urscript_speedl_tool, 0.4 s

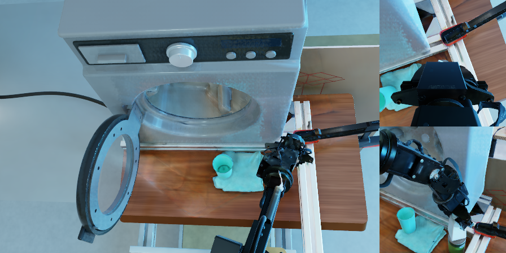R 108 820 282, 16 91 38, 92 0 -39, 35. Camera 952, -13 91 40, 99 14 0

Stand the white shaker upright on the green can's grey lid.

speedl(in_tool([-0.002, 0.002, 0.024, 0.00, 0.00, 0.00]), a=5)
rq_move(111)
